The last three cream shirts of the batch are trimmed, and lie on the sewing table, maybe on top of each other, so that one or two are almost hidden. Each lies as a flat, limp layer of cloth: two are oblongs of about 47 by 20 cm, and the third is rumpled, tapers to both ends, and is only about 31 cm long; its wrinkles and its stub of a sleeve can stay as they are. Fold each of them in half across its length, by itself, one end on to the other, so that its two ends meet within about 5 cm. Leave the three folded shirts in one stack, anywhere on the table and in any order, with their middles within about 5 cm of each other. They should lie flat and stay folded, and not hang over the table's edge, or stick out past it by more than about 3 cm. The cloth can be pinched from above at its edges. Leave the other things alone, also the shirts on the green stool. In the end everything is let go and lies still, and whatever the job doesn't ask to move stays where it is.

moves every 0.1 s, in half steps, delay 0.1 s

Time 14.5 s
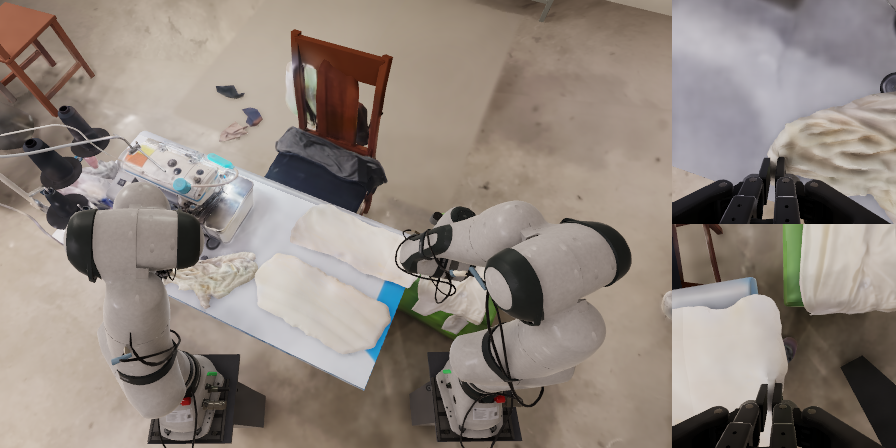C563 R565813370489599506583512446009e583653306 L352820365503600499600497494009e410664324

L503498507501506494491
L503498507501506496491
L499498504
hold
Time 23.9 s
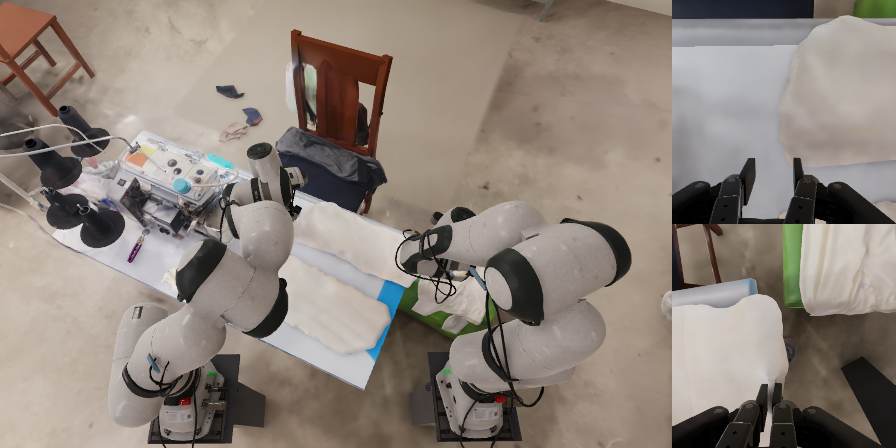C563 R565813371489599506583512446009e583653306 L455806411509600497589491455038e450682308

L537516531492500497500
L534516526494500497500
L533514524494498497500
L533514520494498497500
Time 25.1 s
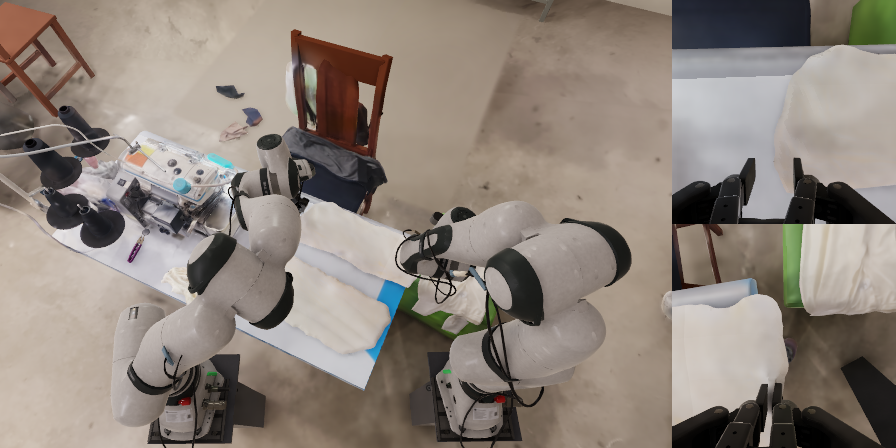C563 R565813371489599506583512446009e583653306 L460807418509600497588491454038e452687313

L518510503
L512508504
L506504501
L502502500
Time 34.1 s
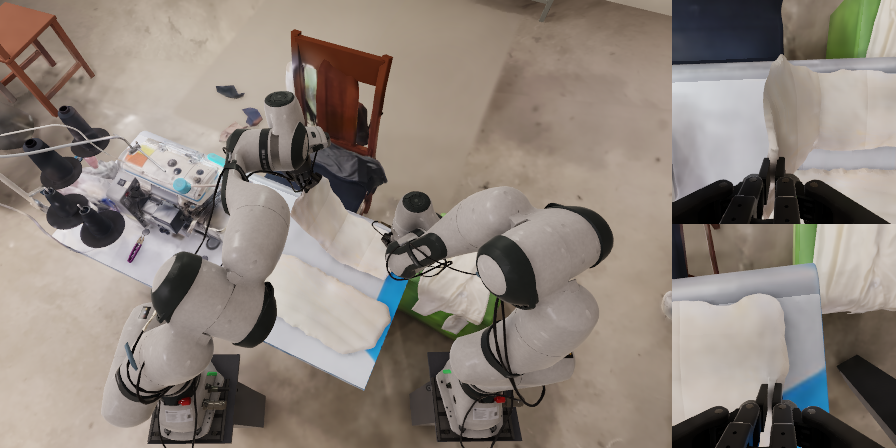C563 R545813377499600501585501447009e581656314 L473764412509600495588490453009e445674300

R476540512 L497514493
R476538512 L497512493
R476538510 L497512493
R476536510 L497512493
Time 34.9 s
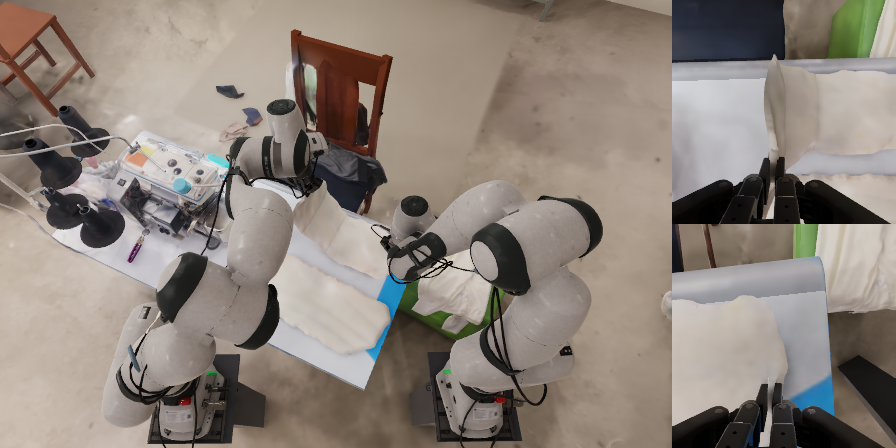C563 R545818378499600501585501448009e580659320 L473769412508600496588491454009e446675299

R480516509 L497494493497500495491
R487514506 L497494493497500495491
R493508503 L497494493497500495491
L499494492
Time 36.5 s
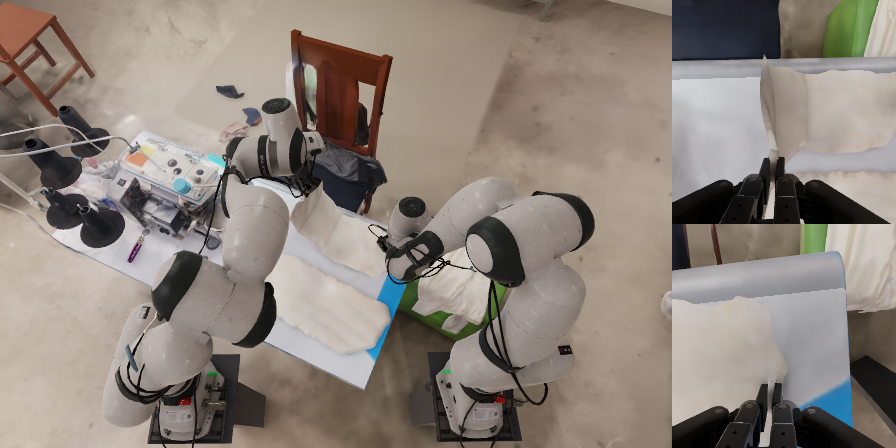C563 R542821379497600502585504448009e580661324 L472768411511599494588487454009e445674300

R502496498
R503498496
R503498496
R503500496
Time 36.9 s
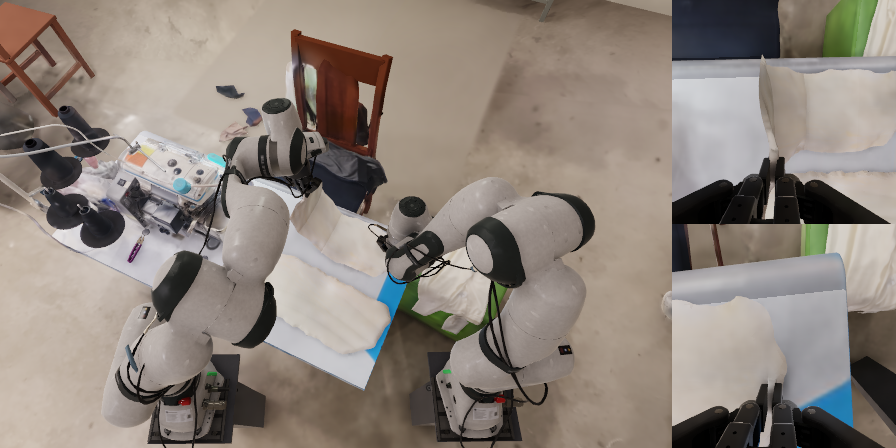C563 R542820379497600502585504448009e580661323 L473768411511599494588487454009e445674300

R503500496
R503500496
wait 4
R502500500498502500530 L522488489
R502500500498502500529 L548476478502498502491
R502500500498502500529 L563470472
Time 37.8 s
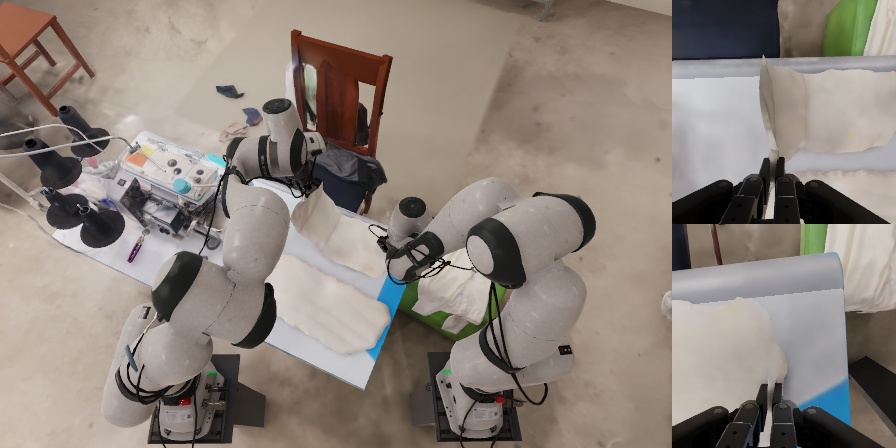C563 R542820379497600502585504448014e580661323 L473768410511599494588487454009e445674299

R502500500498502500519 L579470467501496504491
R500500500500500500509 L585474466501494504491
L578480470501494504491
R513474496 L578490472501492506491
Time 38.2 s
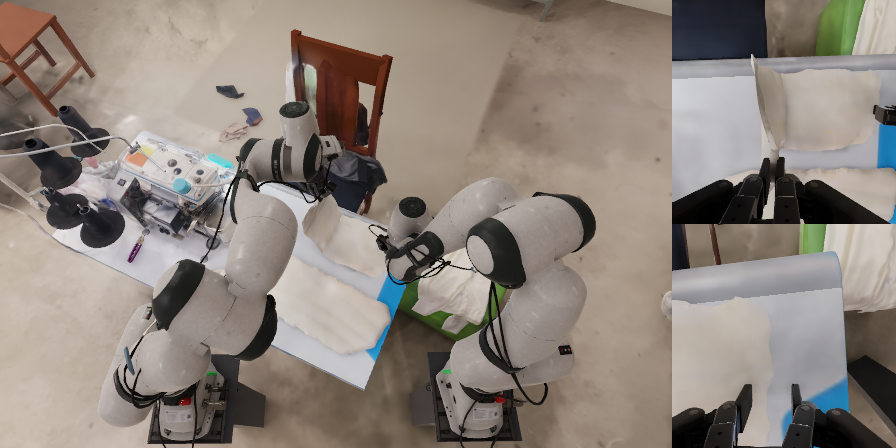C563 R542820379497600502585503448039e580660322 L485765404511599495588488453009e446674295

R526448490 L580500473501492506491
R533432485 L577506474501492506491
R551430476 L583520475503494507491
R564438466 L586530474503494505491
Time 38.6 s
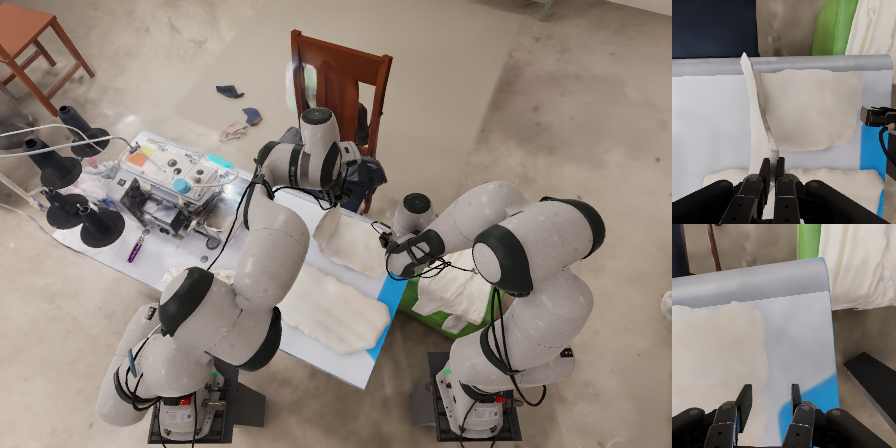C563 R545815378496600501584504446039e581658317 L495764399508600495588491454009e448676291

R573448462 L587538476503492505491
R580464457 L587548478502492502491
R584474457 L588558482504492501491
R584482457 L585562486504492501491
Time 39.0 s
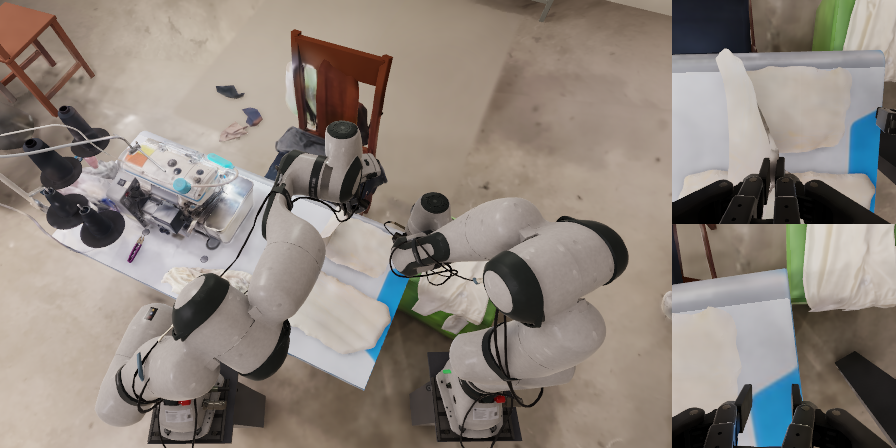C563 R555808373496600501584504446039e582653304 L506769393504600496589494455009e452680289

R586486460 L585568490504490499491
R587488462 L585572492506490499491
R587488464 L584574496507490497491e540562505
R587488464502496498500 L584574498507492497491
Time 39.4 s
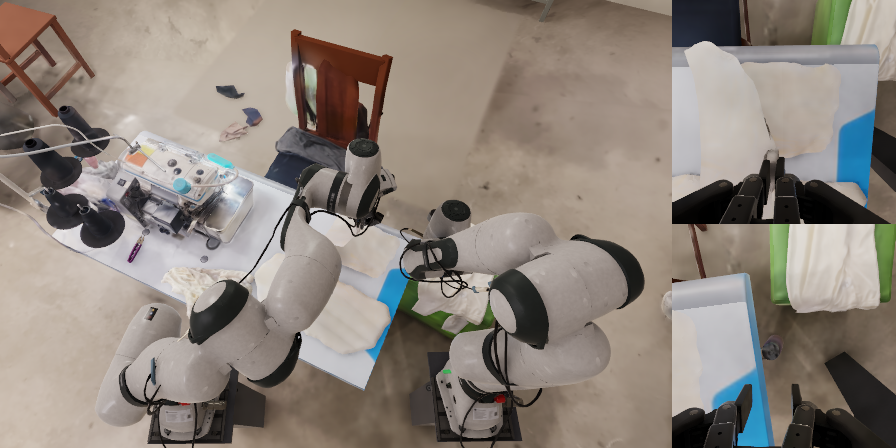C563 R566807367497600501584503446039e583651295 L515779387502600496590497456009e457686288

R587486464 L584576498505492497491
R585486466 L584574498505492497491
R585486466 L585574498505492497491
R587486464 L587574500505492497491
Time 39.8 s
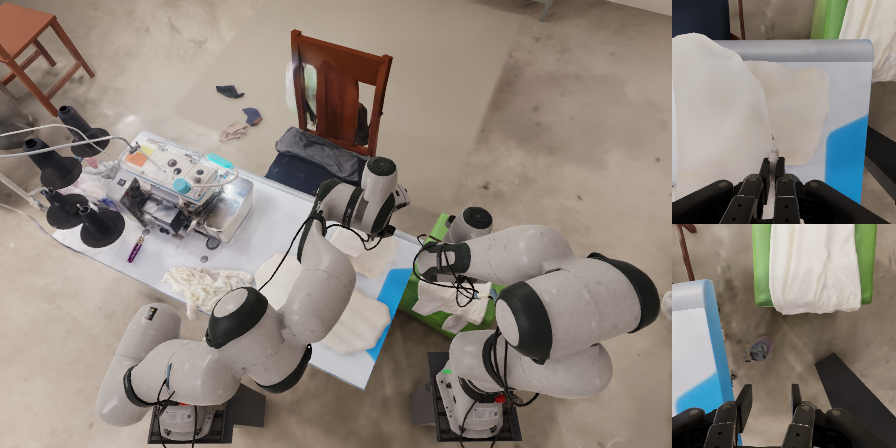C563 R579806361497600501584503446039e584650288 L524789383499600497590499457009e462694287

R585486466 L587572500505492495491
R561488476 L584576504505492495491
R539490486 L580580505505492495491
R519494493502496498500 L572580508505492495491
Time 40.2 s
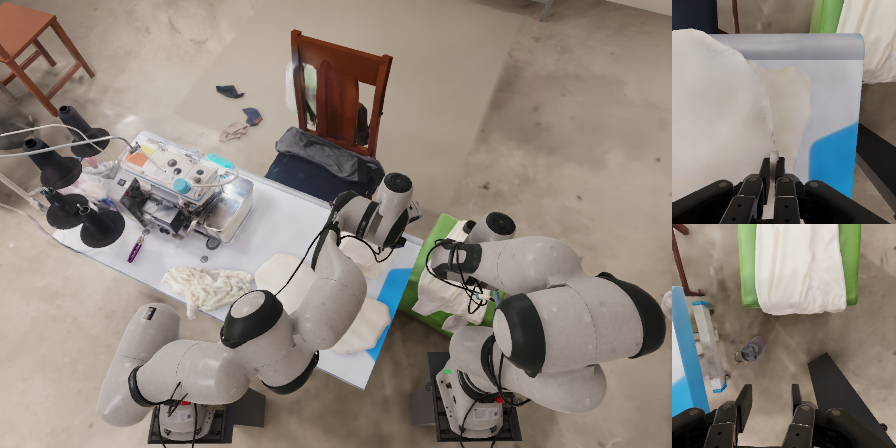C563 R589805357496600501583504445039e582651282 L532800379497600497590501457009e465702287

R511496496503494496500 L567580509505492493491
R508498499502494498500 L563578511505492493491
R506498501e494502497 L561576510503492492491
R506498501 L555552513504492490491
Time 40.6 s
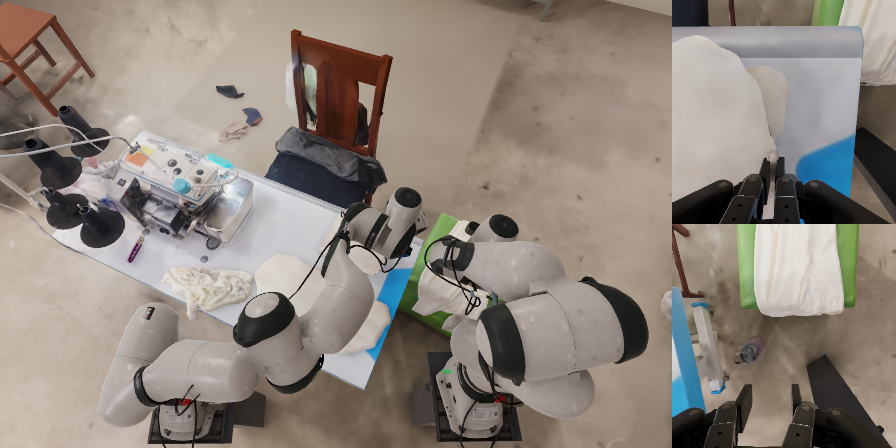C563 R590805356497600502584504446039e576651280 L537812377495600499591504458009e468709289

L548530516502492488491
L542510517502494488529
L538500516500494488529
L536496514500494488528
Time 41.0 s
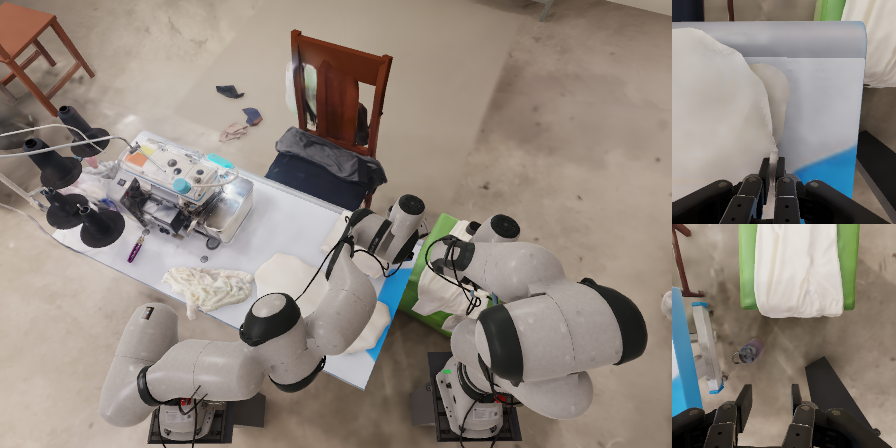C563 R591804356497600502585504447039e576651280 L539817377494600500591505458015e469714290

L534498514500494488518
L527500511500494490508
L517502505499496494500
L510502502
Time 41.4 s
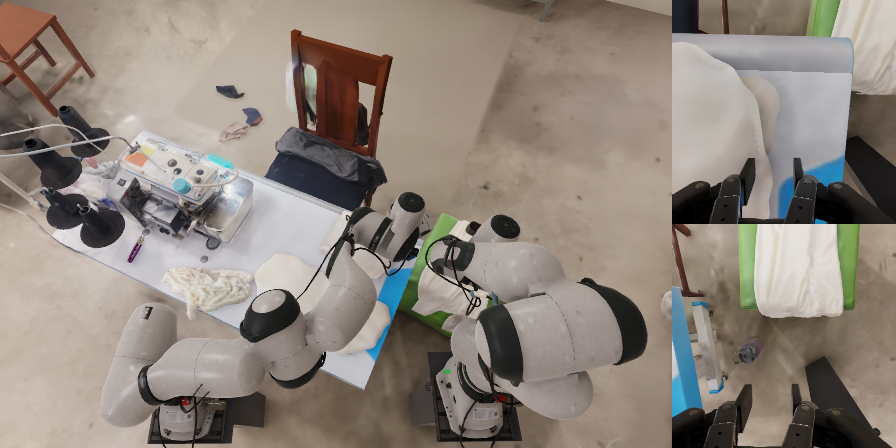C563 R591804356497600502585504447039e576651280 L542817379499600500592501460038e469714292

L504500499
hold
hold
hold
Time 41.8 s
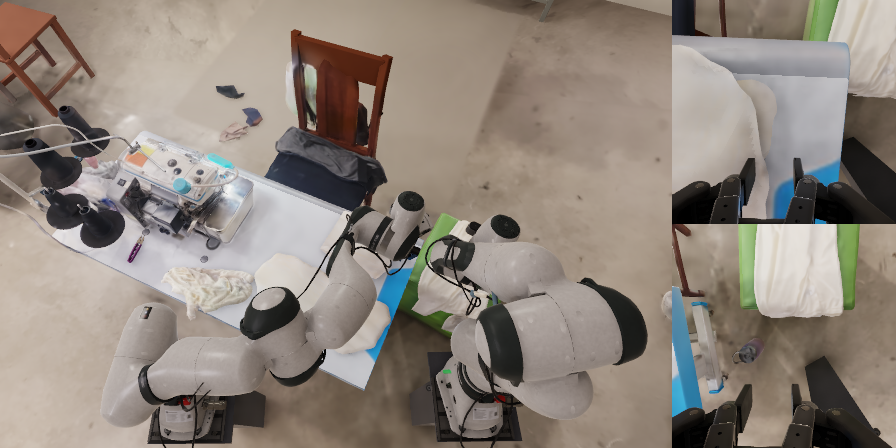C563 R591804356497600502585504447039e576651280 L543817379500600500592500461038e469714293

hold
L496468497
L496444497
L494430497
L481428495
L465438490
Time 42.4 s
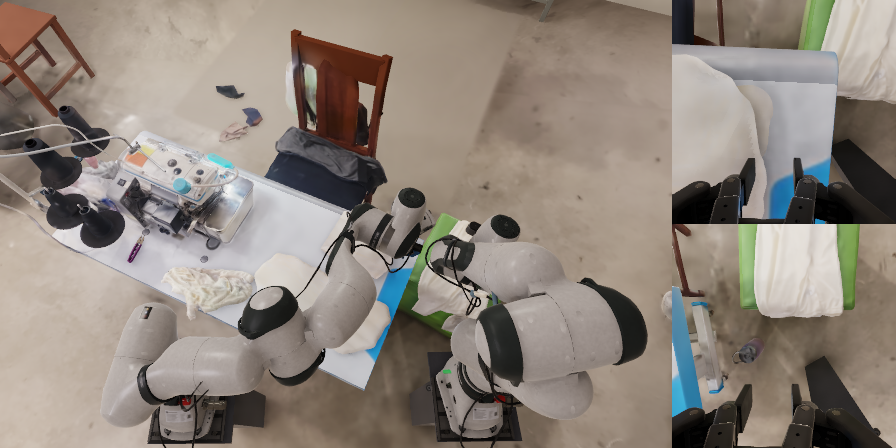C563 R591804356497600502585504447039e576651280 L545812380502600500592498461038e468712292

L452450486499500508500
L448460483496500510500e494468464
L448468481496502510500
L450472482497504508500
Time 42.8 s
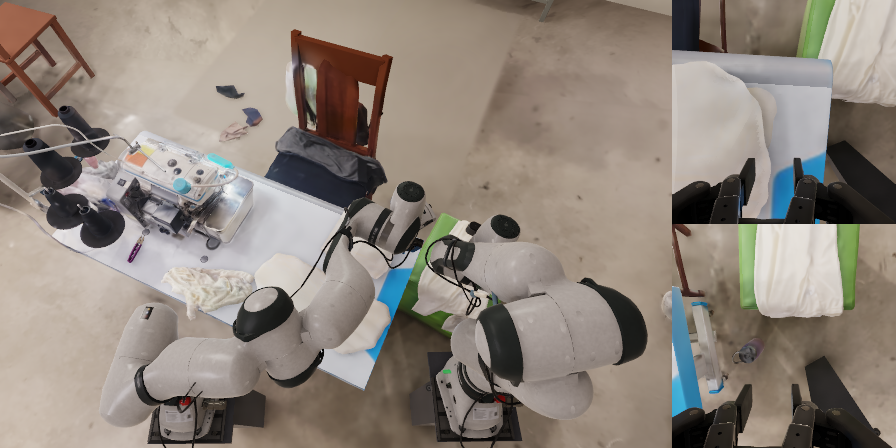C563 R591804356497600502585504447039e576651280 L544805381503600501593498462038e467708291

L456474483497504508500
L456474483495504505500
L458474483495504505500
L460476483495504505500
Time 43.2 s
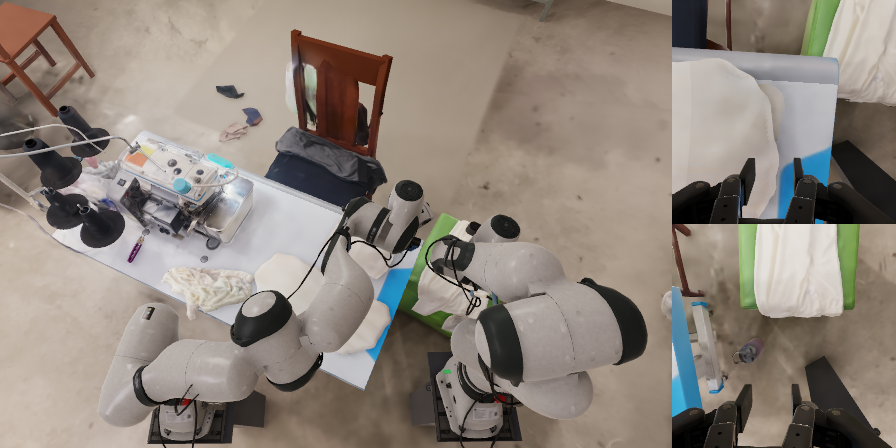C563 R591804356497600502585504447039e576651280 L542803381502600502593499463038e467707289

L462480484495504505500
L466484482495506507500
L468488483495506507500
L468488485495506507500
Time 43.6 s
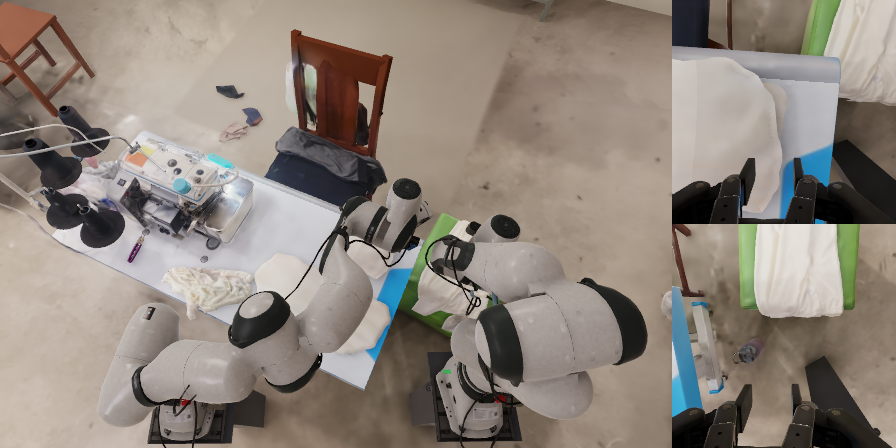C563 R591804356497600502585504447039e576651280 L541801380502600501593498463038e467705288

L470490485497506508500
L470488485497506506500
L474490487497504506500
L481492491
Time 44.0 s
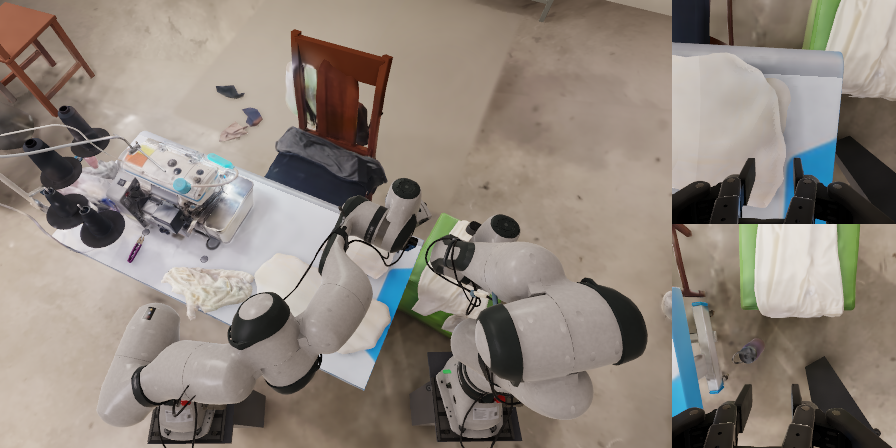C563 R591804356497600502585504447039e576651280 L539801380501600501592499462038e467705287

L489496494
L496498499
hold
hold
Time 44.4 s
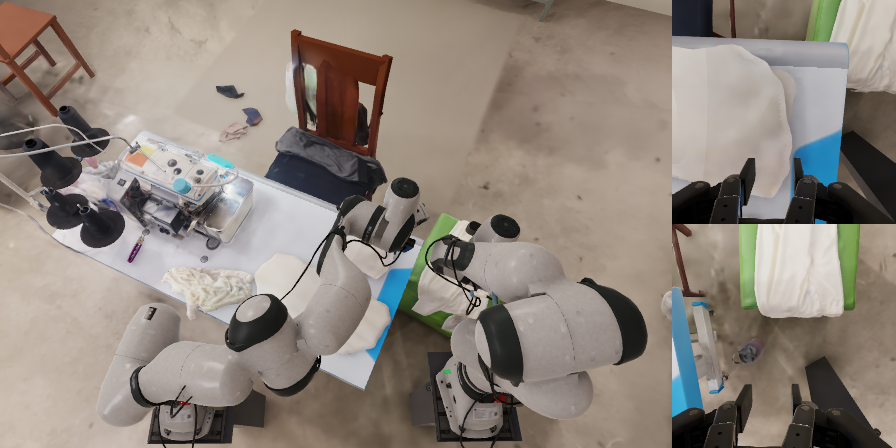C563 R591804356497600502585504447039e576651280 L537800378500600499592500461038e466704286

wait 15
L500502502
R476500500 L469506501
R451500500 L441508500500502498500
R431500501 L411510497498504498500
R441498500 L422504495501504496500
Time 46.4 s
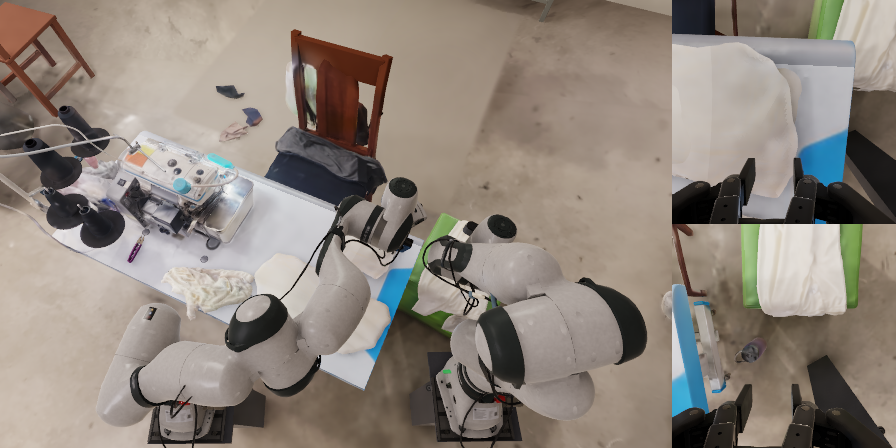C563 R587804356496600502585504447039e576651280 L533801379498600499592501461038e466703286

R441498500 L419498486499504492500
R439496502500502500500 L416496480500506490500
R431496501 L404498478498506489500
R445496501 L423498477498504489500
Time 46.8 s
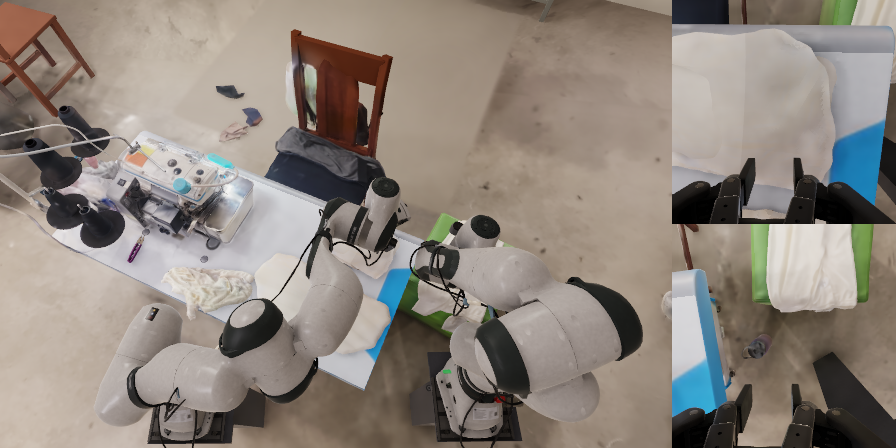C563 R578804356496600503585504447039e575652278 L522802380497600499591502458038e464700283

R441496498 L419498476498504488500
R438498498 L415500478498504488500
R429498498 L402502478498504488500
R442498496 L420502479500504490500
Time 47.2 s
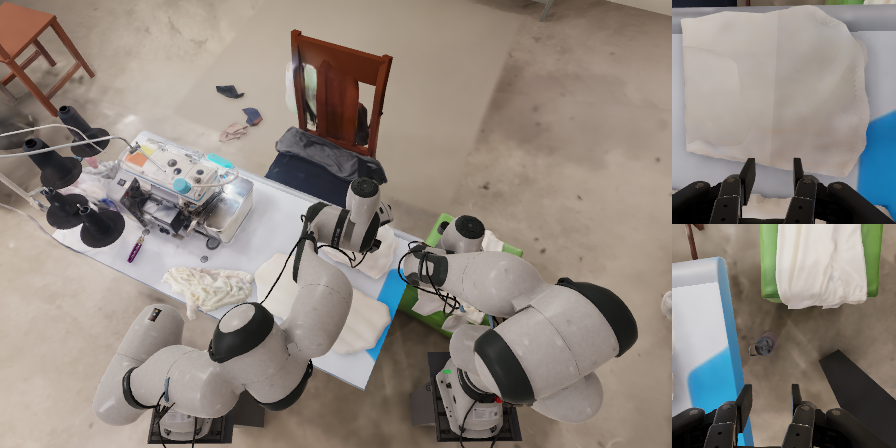C563 R569804357497600503584505447039e573652277 L510803380498600498590501456038e462695279

R439500492e485504491 L418502478500504488500
R437502489498502502500 L415502476500504488500
R427502486 L405504476500504488500
R445500489 L421502477498504489500
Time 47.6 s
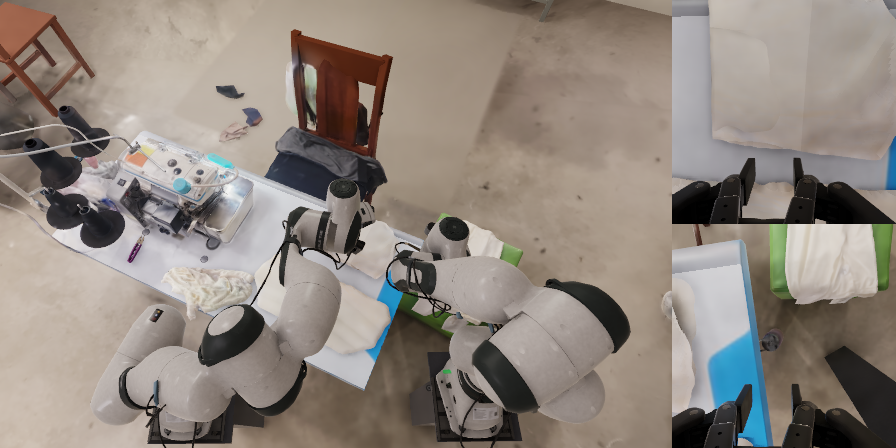C563 R560804356496600503584505446039e572652276 L499803379500600498589499454038e459690277

R442502482500502502500 L419504476498504489500
R441504478 L415504478500504490500e471462481
R432504472 L402506478500504490500e469460481
R447504479 L420504479500504490500
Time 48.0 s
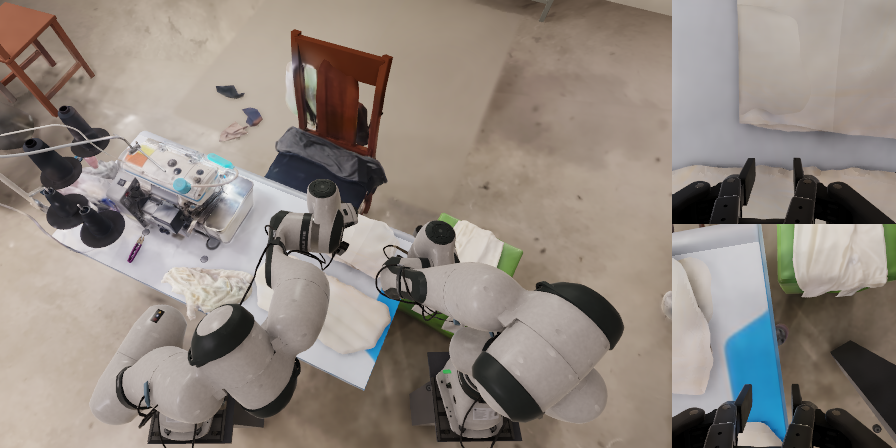C563 R551804353496600503584505446039e571653274 L487804378501600496588497453038e457686277

R447504475502500502500 L417506478500504490500
R446506469 L415506478500504490500
R441506464503502505500 L402508478502504490500
R454506472 L421506477502504490500
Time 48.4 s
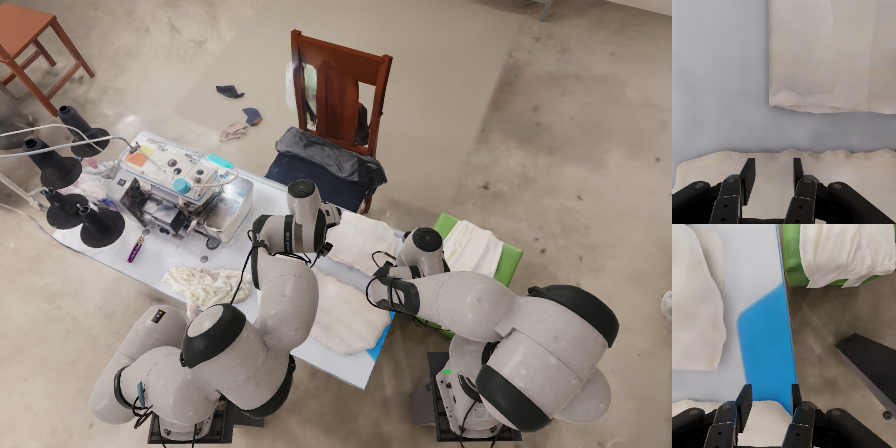C563 R542804348495600503584506445039e571653272 L475804378503600495587495451038e455683276

R457506468 L419508474500504490500
R457508464e493506481 L415508474500504490500
R455510456504502503500e494506477 L403510476500504490500
R465508468 L421508477501504492500
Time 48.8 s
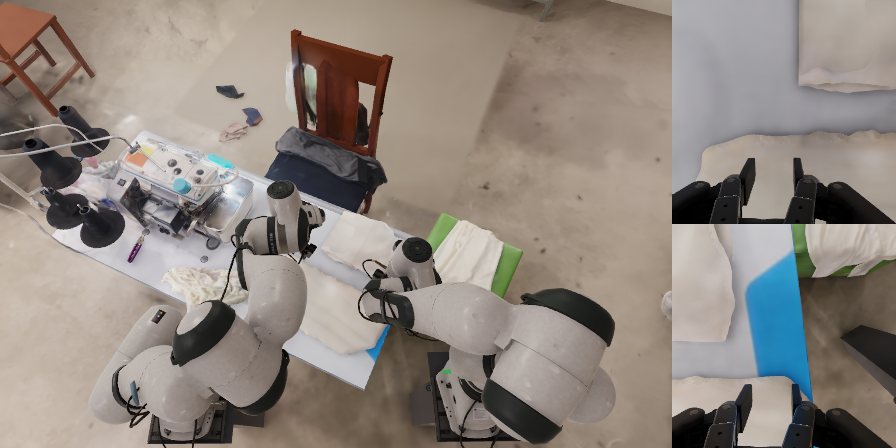C563 R535805342493600503583507445039e571654270 L464805377504600494586494449038e452680277

R465506468506500501500 L417510476501504492500
R463506465508500501500 L415512476501504492500
R458506459508500501500 L407512476499504492500
R466506464506500501500 L420512479499502492500
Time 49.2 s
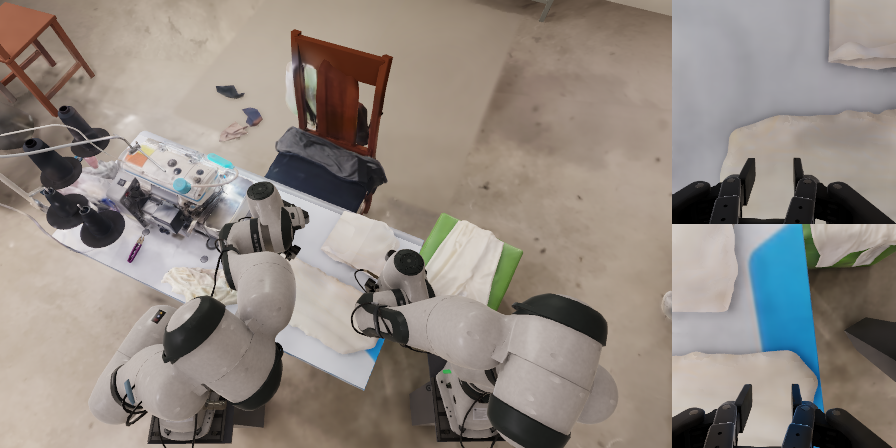C563 R528806336491600504583509445039e571654267 L452806376505600494584492447038e450677278

R473506469 L426512480500502490500
R478506476506502501500 L436512481502502490500
R479506480 L442512482501502492500
R481504483e494504489 L448510483501502494500
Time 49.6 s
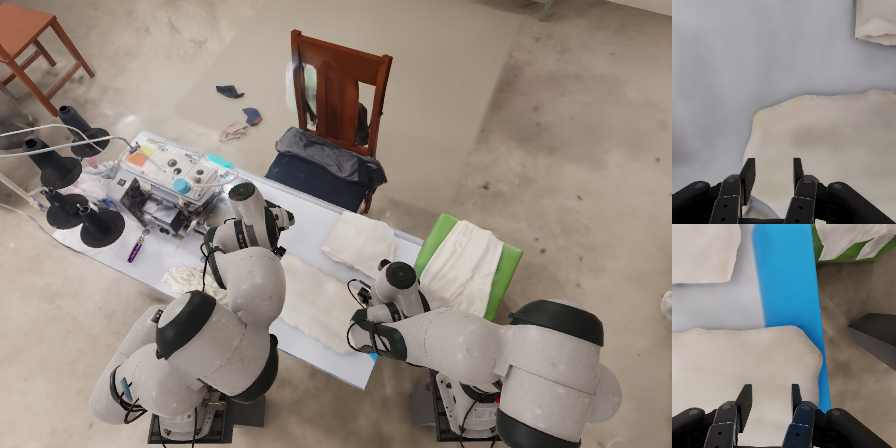C563 R524807330491599505583510445039e571654265 L443806376507600493583491446038e448675281

R482504485e494504489 L454510482501502494500
R486502489 L460510483
R487500496 L462510484
R488500500 L464510484
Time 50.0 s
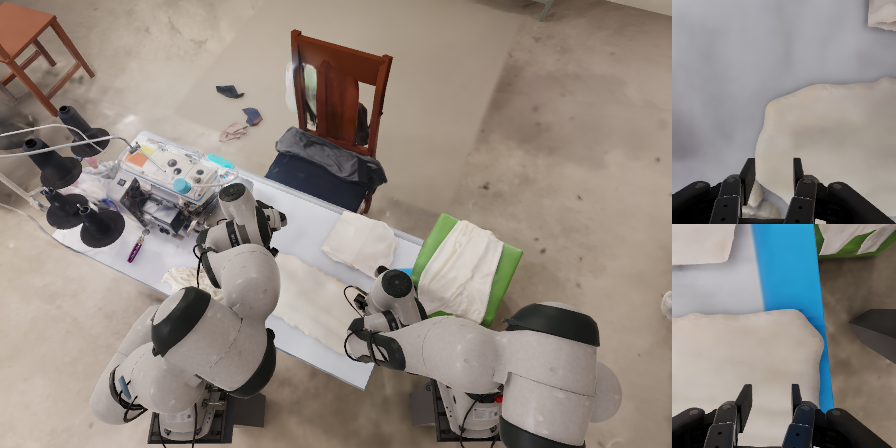C563 R521808326491599505583510445039e571655264 L438807375507599493583490445038e447674282

R490500500504500503500 L464510484
R490500500 L464510484
R491500503e492506487 L470510485
R493500503e492506487 L476510486
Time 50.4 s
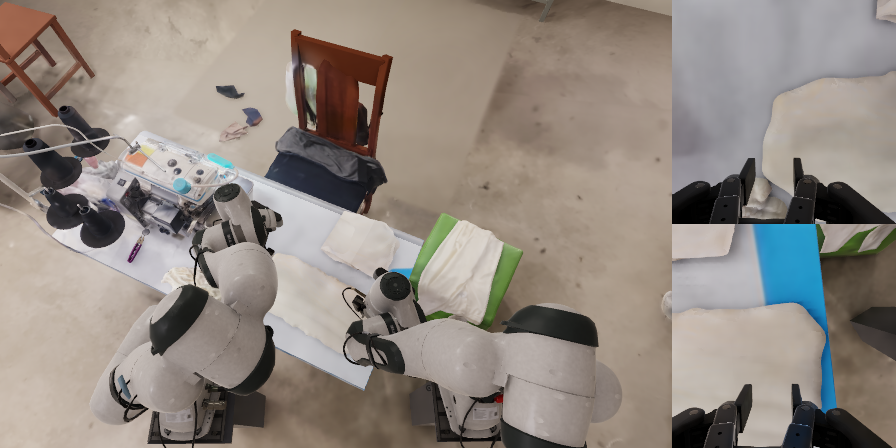C563 R520808325490599505582511444039e571655264 L435807375508599493582490444038e447673283

R495500505 L482510485
R500498512 L484510485
R501496516 L484510485
R503496519 L484510485
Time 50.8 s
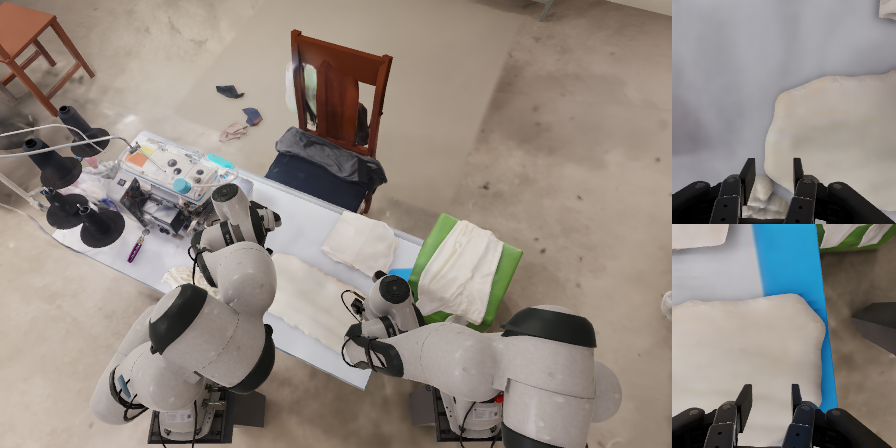C563 R519808323490599505582511443039e570655263 L434807375508599493582489444038e446673283

R501496516 L486508486
R500498510 L494506489
R499498504 L499502494
R500500500
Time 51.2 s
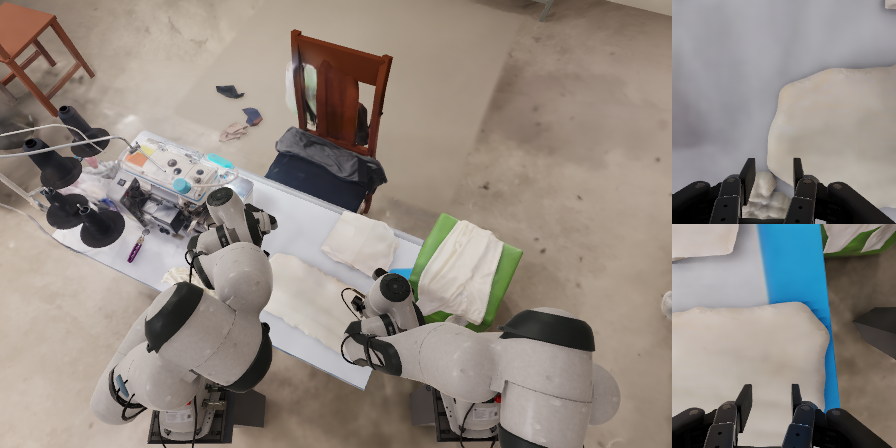C563 R519808325490599506582512444039e570656262 L432808373509599493583488445038e445672284

L504498501
hold
hold
hold
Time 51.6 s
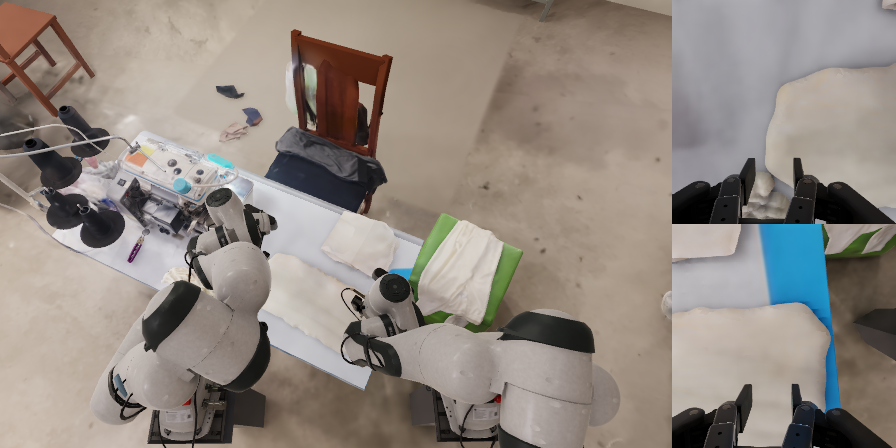C563 R519808326490599507582512445039e569656262 L432808373510599493582488445038e444671284

hold
hold
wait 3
L496522499
L494540499
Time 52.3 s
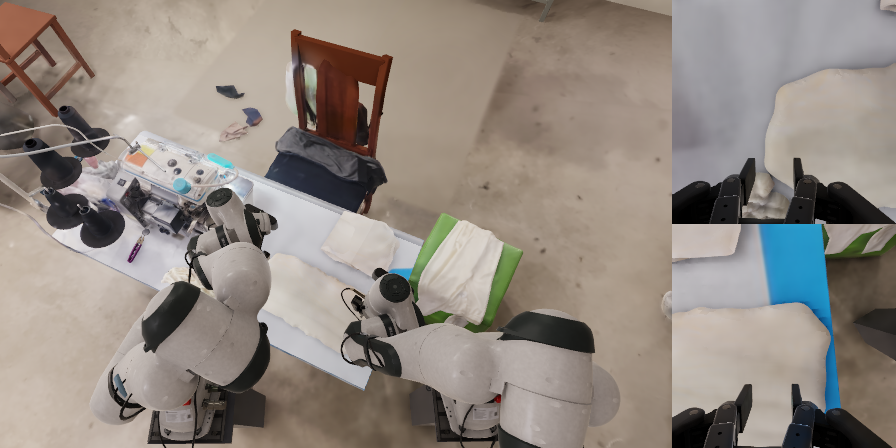C563 R519808326490599507582512445039e569656262 L432808373510599493582488445038e445671284

L492550499
L488554500
L488548502
L491542507
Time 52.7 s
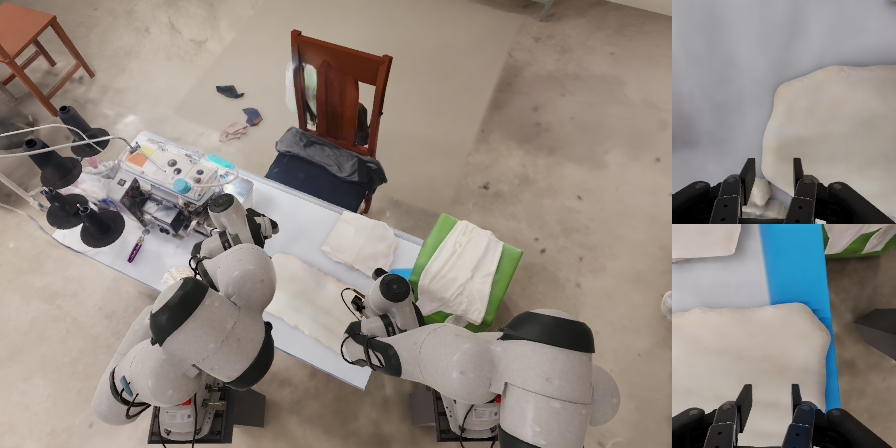C563 R519808326490599507582512445039e569656262 L432813372510599494583488445038e446673286

L494530509
L498524512
L500524512
L500522510
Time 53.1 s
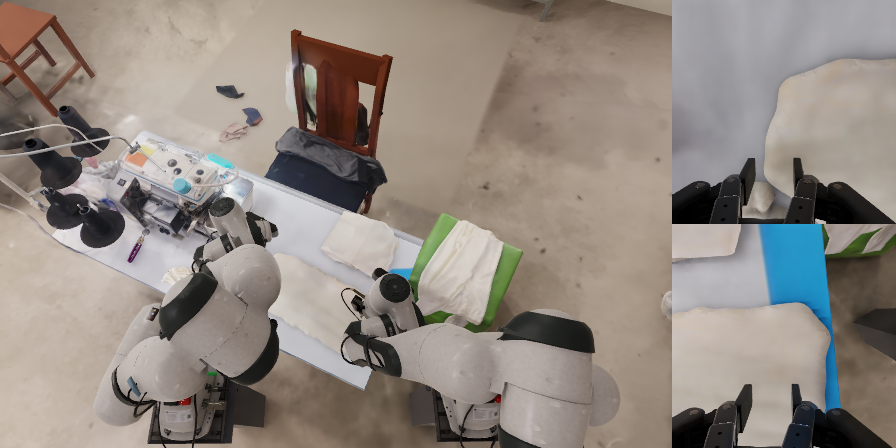C563 R519808326490599507582512445039e569656262 L431817372509599493583488446038e448675288

L500524510
L500526510
L500526512
L500520512
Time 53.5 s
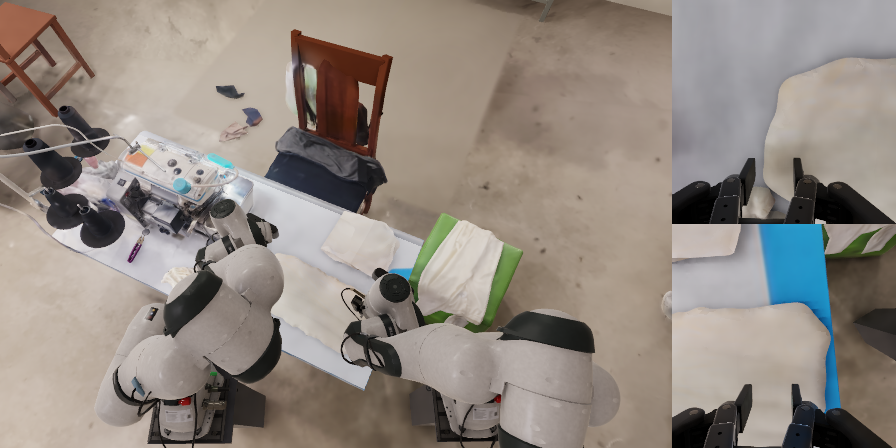C563 R519808326490599507582512445039e569656262 L432819372510599493583488446038e449676289

L500514512
L500510512
L500510510
L500510510
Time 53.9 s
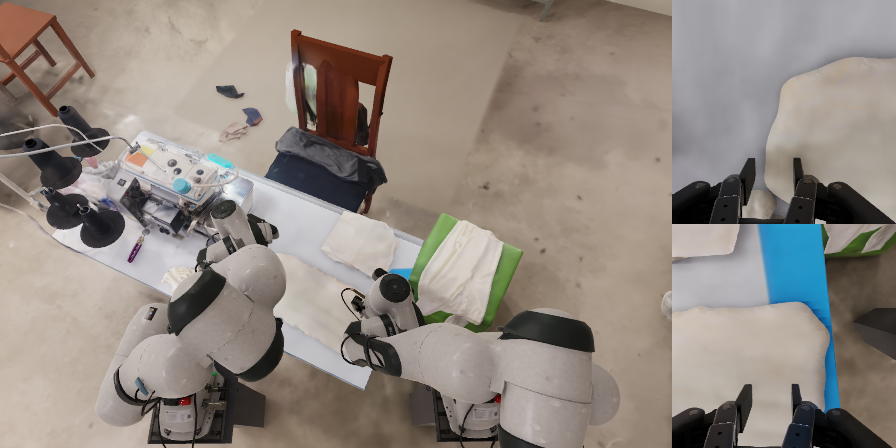C563 R519808325490599506582512445039e569656262 L431821372509599493583489445038e450677290

L501508508
L501504506
L501502504
hold
